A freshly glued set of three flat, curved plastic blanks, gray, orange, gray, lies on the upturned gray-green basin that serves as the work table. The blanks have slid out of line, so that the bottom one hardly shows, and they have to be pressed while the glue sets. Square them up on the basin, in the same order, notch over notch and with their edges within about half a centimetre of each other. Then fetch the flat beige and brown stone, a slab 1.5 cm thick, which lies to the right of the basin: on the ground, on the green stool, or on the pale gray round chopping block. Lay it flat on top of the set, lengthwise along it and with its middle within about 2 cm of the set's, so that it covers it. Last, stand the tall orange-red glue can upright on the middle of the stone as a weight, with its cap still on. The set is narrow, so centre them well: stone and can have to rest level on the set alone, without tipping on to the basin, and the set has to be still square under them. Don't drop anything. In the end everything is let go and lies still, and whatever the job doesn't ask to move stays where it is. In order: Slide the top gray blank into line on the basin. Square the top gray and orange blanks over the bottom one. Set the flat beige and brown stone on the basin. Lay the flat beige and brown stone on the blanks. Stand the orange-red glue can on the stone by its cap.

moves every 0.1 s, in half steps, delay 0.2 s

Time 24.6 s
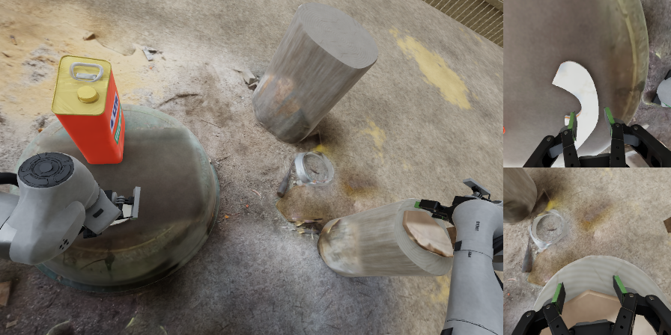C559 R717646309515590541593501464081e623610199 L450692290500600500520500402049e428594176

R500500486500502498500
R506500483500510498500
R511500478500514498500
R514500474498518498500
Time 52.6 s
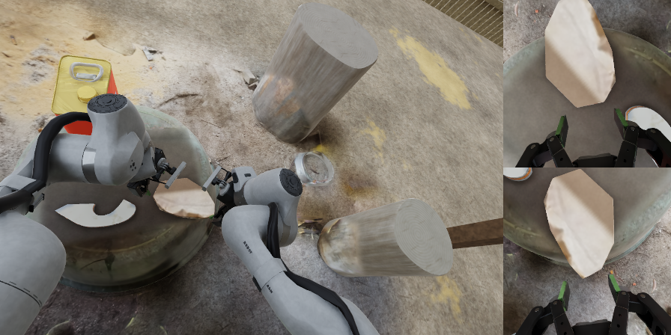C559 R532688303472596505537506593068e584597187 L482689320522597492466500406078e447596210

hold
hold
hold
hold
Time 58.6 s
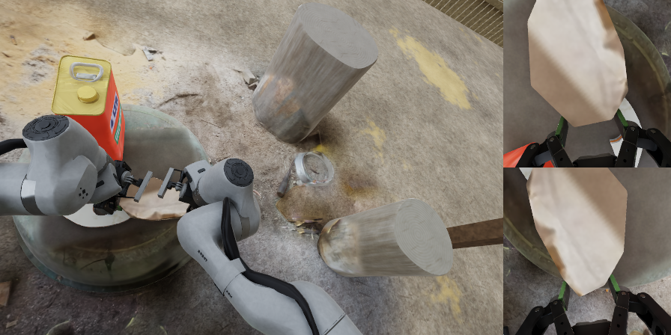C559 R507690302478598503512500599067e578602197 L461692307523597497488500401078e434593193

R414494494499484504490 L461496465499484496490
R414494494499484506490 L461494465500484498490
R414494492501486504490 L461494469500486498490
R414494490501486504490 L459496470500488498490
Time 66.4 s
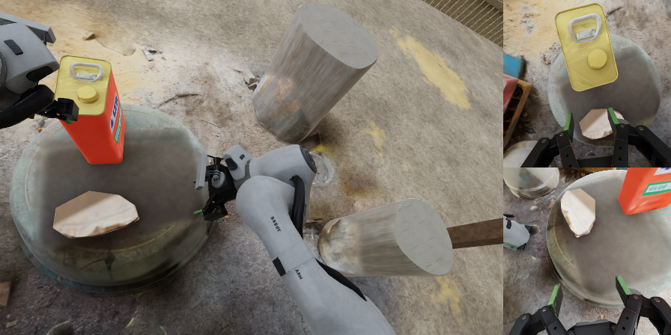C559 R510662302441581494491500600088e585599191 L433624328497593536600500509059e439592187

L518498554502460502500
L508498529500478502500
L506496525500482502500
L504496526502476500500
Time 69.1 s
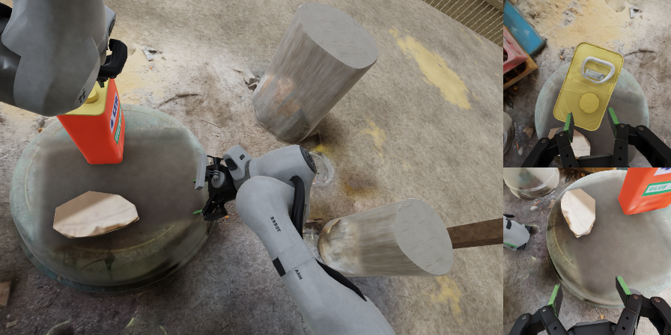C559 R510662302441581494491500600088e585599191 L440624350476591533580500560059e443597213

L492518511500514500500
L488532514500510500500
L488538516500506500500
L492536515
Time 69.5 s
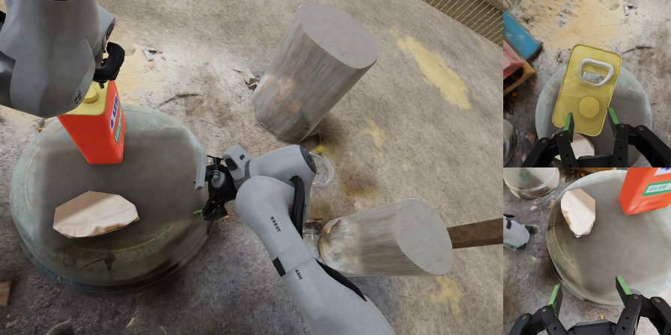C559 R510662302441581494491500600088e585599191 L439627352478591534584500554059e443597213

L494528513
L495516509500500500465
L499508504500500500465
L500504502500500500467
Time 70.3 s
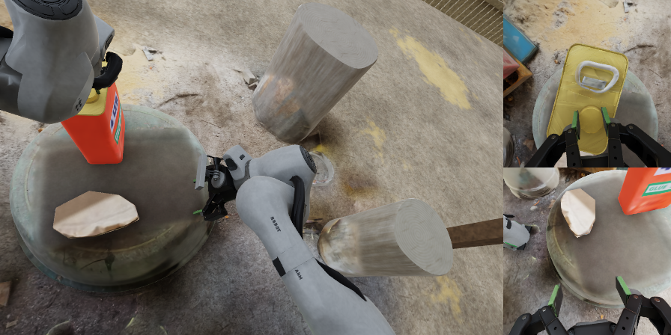C559 R510662302441581494491500600088e585599191 L437634355479591535585500552040e442597214

hold
L500500502
hold
L500490502
L500480502
L500462502
L500444502
L500426498
L501416496
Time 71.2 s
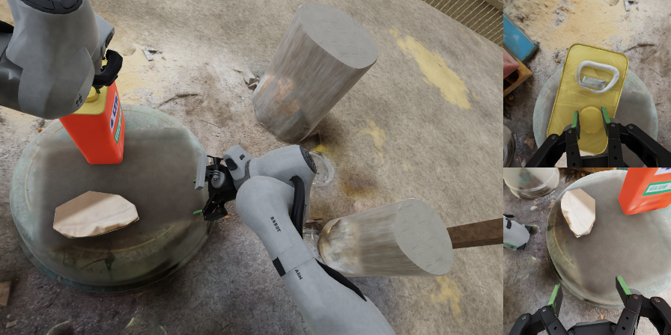C559 R510662302441581494491500600088e585599191 L437633355479592533585501552040e443598216

L502420498
L502430502
L501444504
L499452504506500501490
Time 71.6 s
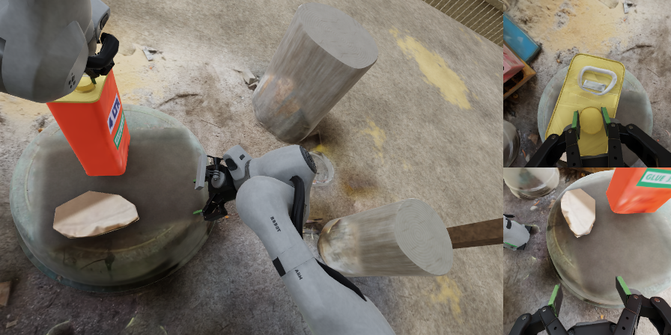C559 R510662302441581494491500600088e585599191 L437624354479592532585501552040e443599218

L498462500
L499466496
L499468496
L500466498
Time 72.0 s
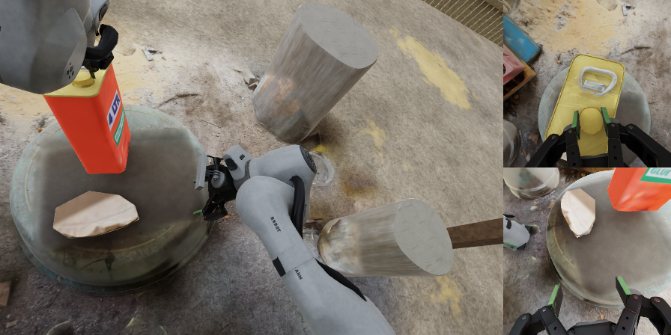C559 R510662302441581494491500600088e585599191 L437621355479592532585501552039e443600220

L500466498
L500466498
L499476496
L500492498
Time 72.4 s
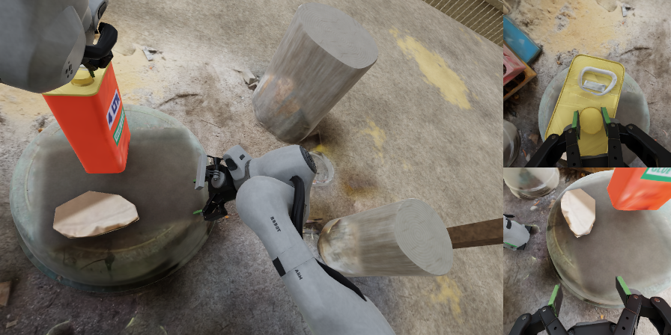C559 R510662302441581494491500600088e585599191 L437619355479592534585500552039e443600220

hold
L500494502
L500492502
hold
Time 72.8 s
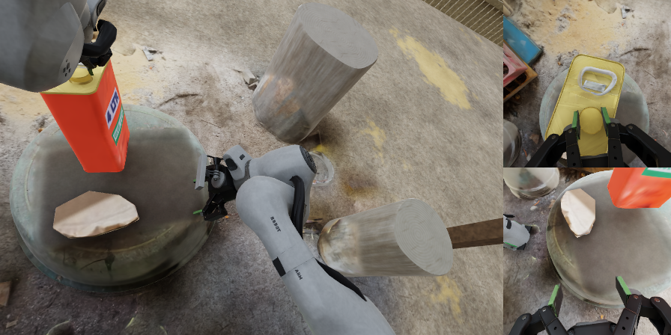C559 R510662302441581494491500600088e585599191 L437618355479592534585500552039e443599220

hold
hold
hold
hold
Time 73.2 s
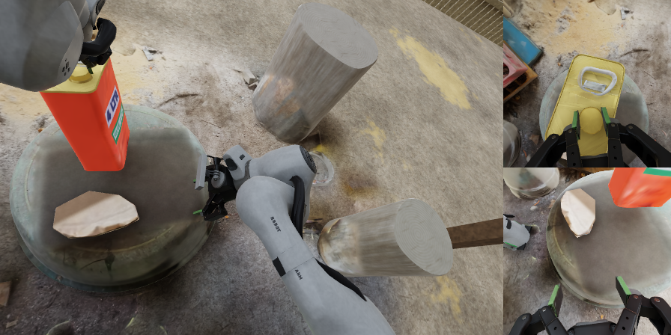C559 R510662302441581494491500600088e585599191 L437617355479592534585500552039e443599220

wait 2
L499500494500498500490
L499500490500494500490
L498500474500488500490
L498502462498484500490
L498502448498478500490
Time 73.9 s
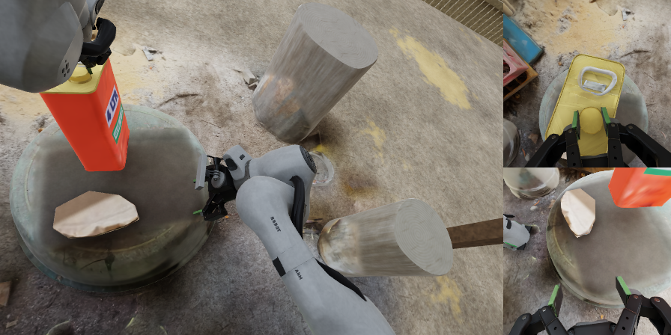C559 R510662302441581494491500600088e585599191 L437617354478591534584500555039e443599219

L496502442498474502490
L496502442500474502490
L496502444500476502490
L496502444500476500490
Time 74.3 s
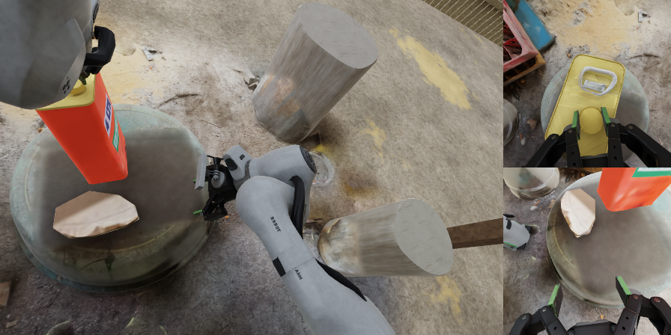C559 R510662302441581494491500600088e585599191 L436617343472592529573500568039e443596212

L496502442498474500490
L495502440498474500490
L496502442500474502490
L496502442500474502490
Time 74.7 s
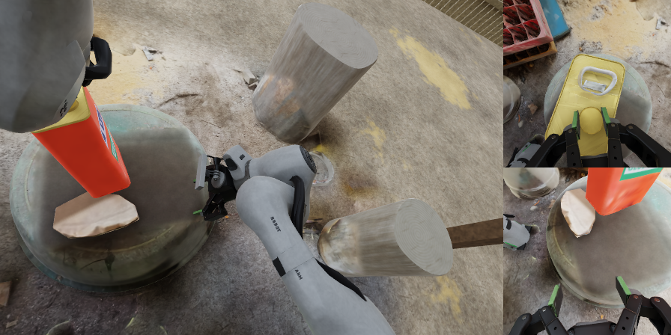C559 R510662302441581494491500600088e585599191 L435617330467592523557500582039e443594203

L496502442498474502490
L496500442498474500490
L496500442498476502490
L496502442500476502490
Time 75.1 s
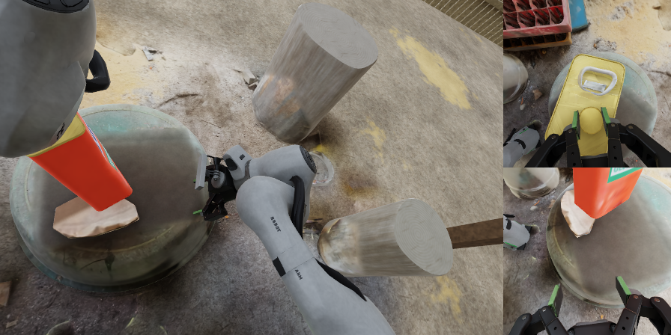C559 R510662302441581494491500600088e585599191 L435617320464592517542500591039e443593197

L496504442498474502490
L497504464498486500490
L498502470498488502490
L496504470500486502490
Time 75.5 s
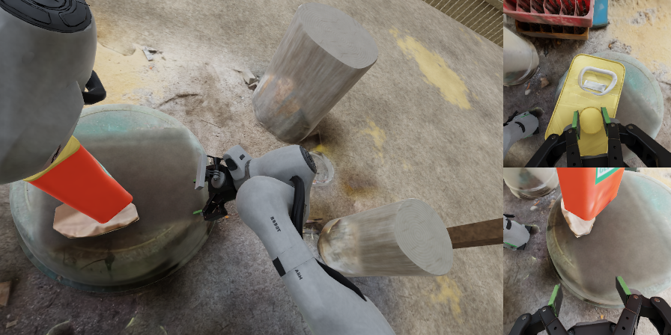C559 R510662302441581494491500600088e585599191 L434617309461592510525500597039e442592191

L497506464498486502490
L496504470496490501490
L497500478498492500490
L498502484498492500490
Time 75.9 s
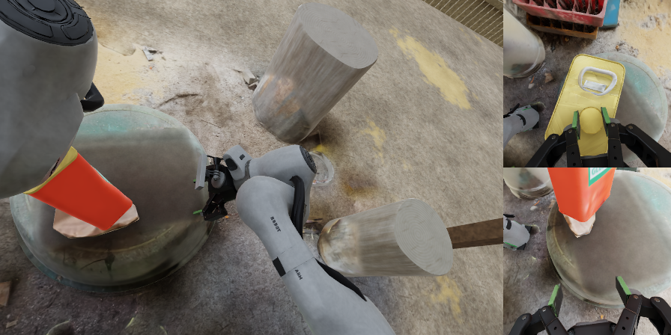C559 R510662302441581494491500600088e585599191 L434618303460591507516499599039e442592188

L497502482498494500490
L497504478496494501490
L497502480498494500490
L499502482498494502490
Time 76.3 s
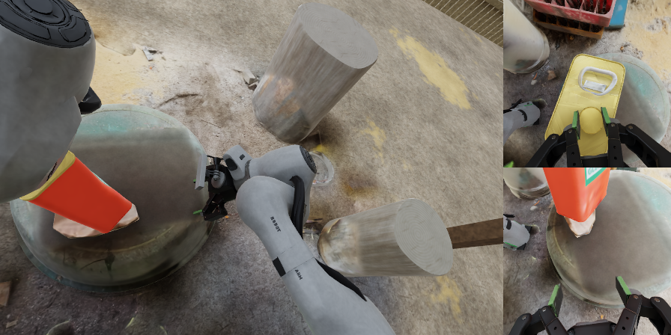C559 R510662302441581494491500600088e585599191 L434618300460592505511500599039e442592187

L500502484498494502490
L498502488
L495500493
L495500497
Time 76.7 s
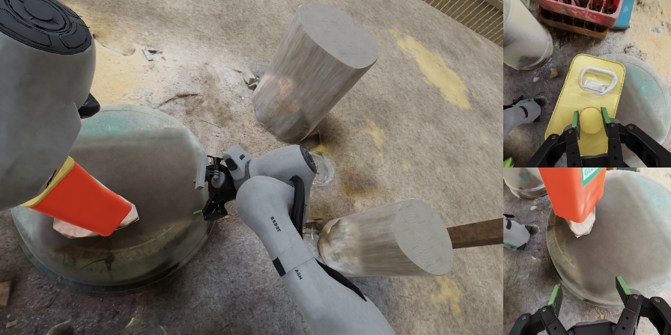C559 R510662302441581494491500600088e585599191 L434618298460591503506499600039e442592185

L497500496
L497500496
hold
hold
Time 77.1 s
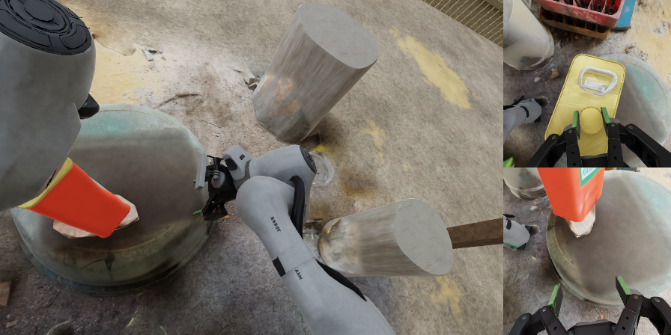C559 R510662302441581494491500600088e585599191 L434618297459591502506500600039e442592185

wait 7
L500504502
L500506502
L500512502
L500514502
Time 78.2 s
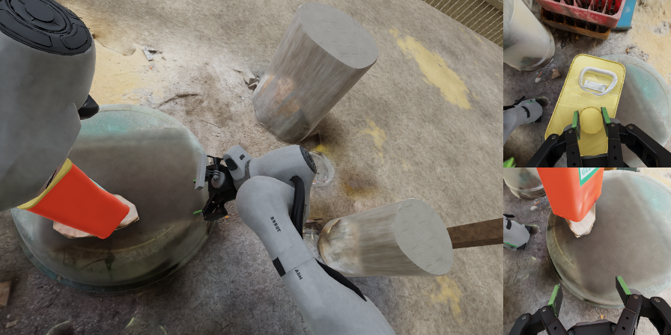C559 R510662302441581494491500600088e585599191 L433619297459591502506501600039e442592185

L500514502
L502510500
L504506499
L508504499
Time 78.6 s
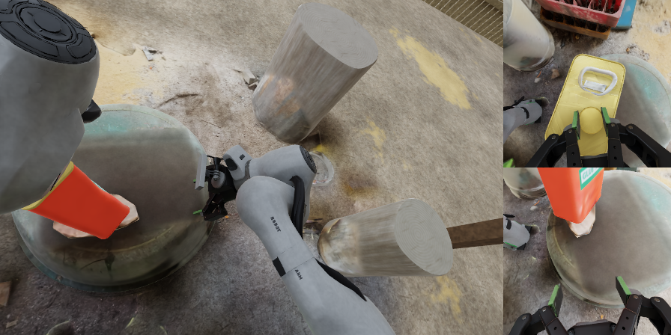C559 R510662302441581494491500600088e585599191 L433621297459591502506501600039e442592185

L518506499
L526508498
L538510495
L542514494
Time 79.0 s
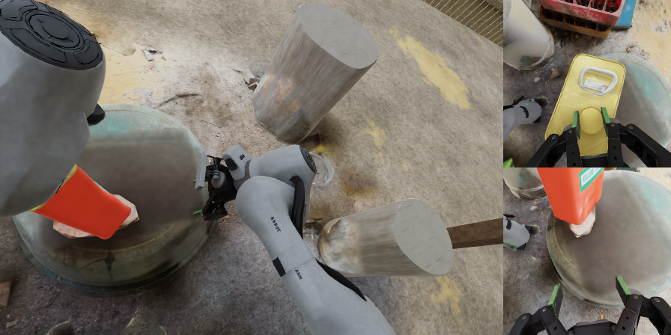C559 R510662302441581494491500600088e585599191 L435622297459591502506501600039e443592184

L528510496
L524512497
L524512497
L530514496
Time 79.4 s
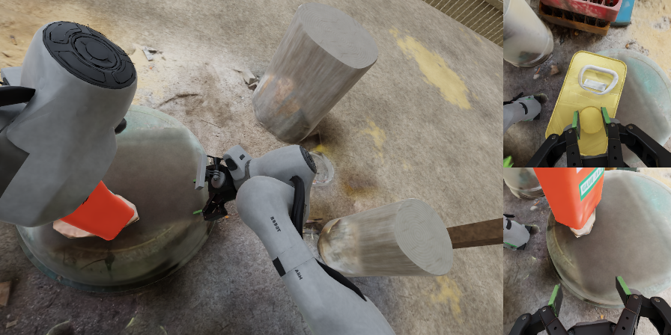C559 R510662302441581494491500600088e585599191 L441623296458591503507500600039e443592184

L520512497
L514510500
L514512500
L520512499
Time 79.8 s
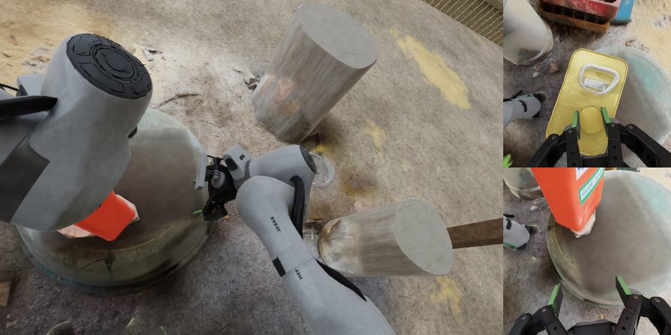C559 R510662302441581494491500600088e585599191 L445624296458591503507500600039e444592184

L520514497
L512510498
L510510499
L512510498
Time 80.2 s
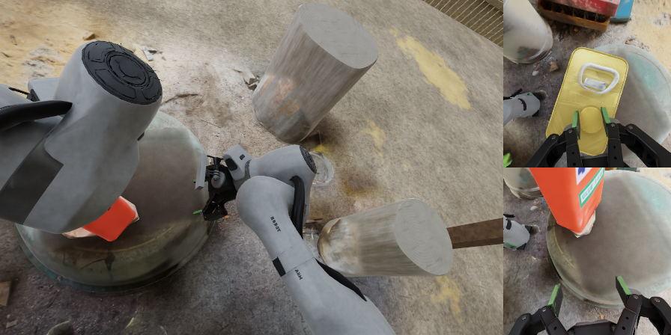C559 R510662302441581494491500600088e585599191 L448625296458591503507500600039e444592184

L510510499
L508510499
L504508499
L504508499
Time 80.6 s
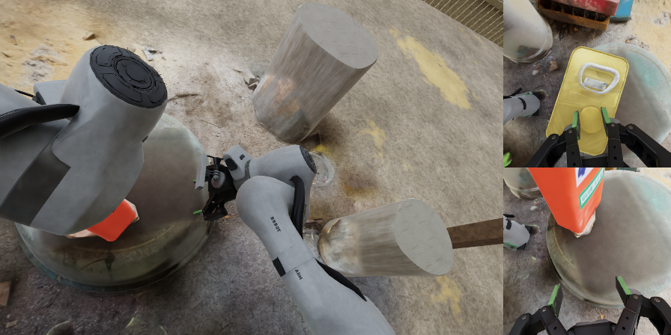C559 R510662302441581494491500600088e585599191 L449625295458591503507500600039e444592184

L504508499
L504508499
L502508500
L500506500
L500506500
L500506500
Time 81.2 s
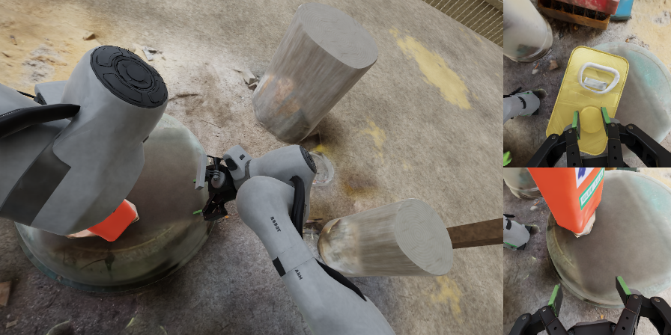C559 R510662302441581494491500600088e585599191 L449626295459591503506500600039e444592184

L500506500
L498504500
L498504498
L498504498
L498504498
L498504498
L498504498
L498504498
L498502500500500500523
L500502500500500500523
L500502500500500500523
L506498501500502500515
L508496501500502500506
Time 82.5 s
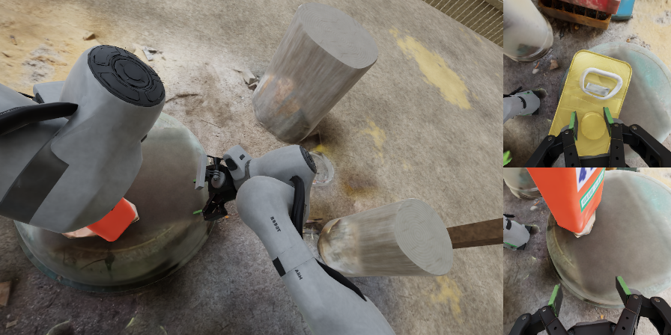C559 R510662302441581494491500600088e585599191 L448626295459591502506500600051e444592184

L508496501
L506486499
L504478499
L502452498
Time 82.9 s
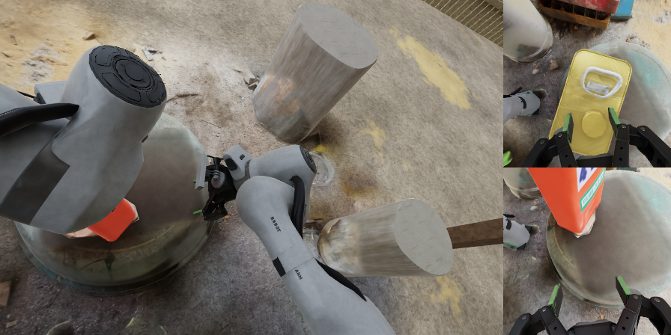C559 R510662302441581494491500600088e585599191 L449626295459591502507500600062e444592185

L499434494
L499422478
L499424464
L497436454
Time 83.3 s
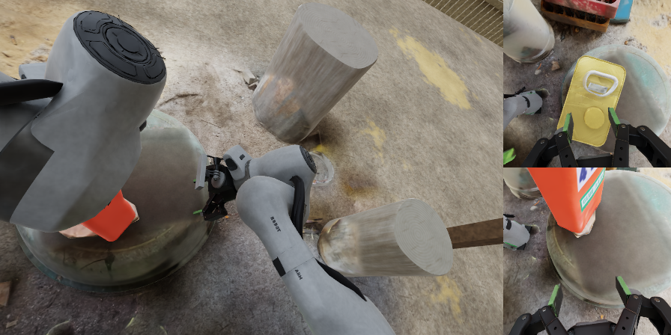C559 R510662302441581494491500600088e585599191 L449615294459591502506500600062e444592187

L497444450
L497466462
L499478478
L499494494
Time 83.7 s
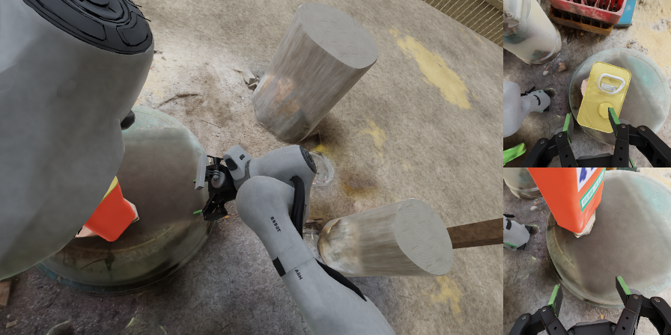C559 R510662302441581494491500600088e585599191 L448603285459591502506500600062e445592186

hold
hold
hold
hold
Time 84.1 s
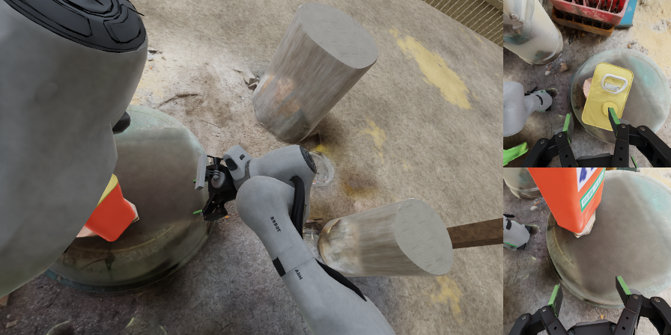C559 R510662302441581494491500600088e585599191 L448601283459591502506500600062e445592185

hold
hold
hold
hold
hold
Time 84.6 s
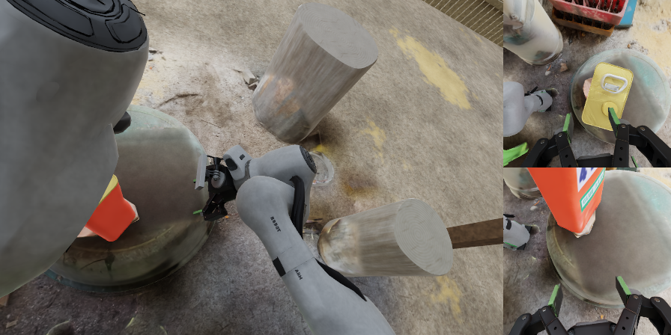C559 R510662302441581494491500600088e585599191 L448601283459591502506501600062e445592185

hold
hold
hold
hold
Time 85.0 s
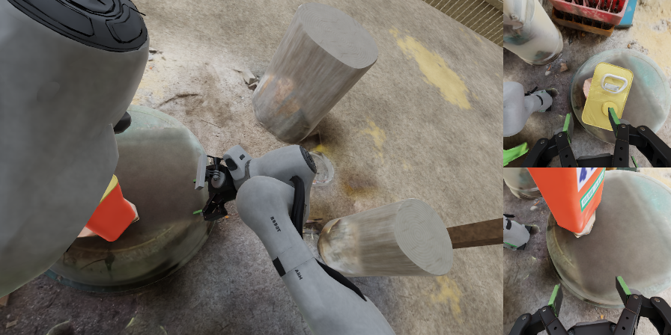C559 R510662302441581494491500600088e585599191 L448601283459591502507501600062e445592185

done
